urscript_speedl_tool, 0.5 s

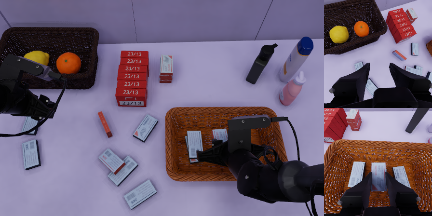R 155 628 235, -9 78 62, 99 3 11, 33. L -288 545 306, 22 88 41, 91 -4 -40, 53. Camera 685, 0 88 47, 100 0 0

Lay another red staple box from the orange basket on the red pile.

speedl(in_tool([0.000, -0.001, 0.000, 0.00, 0.00, 0.00]), a=5) # right
rq_move(171) # right
speedl(in_tool([-0.062, -0.053, -0.031, 0.14, 0.06, -0.15]), a=5) # left
rq_move(117) # left
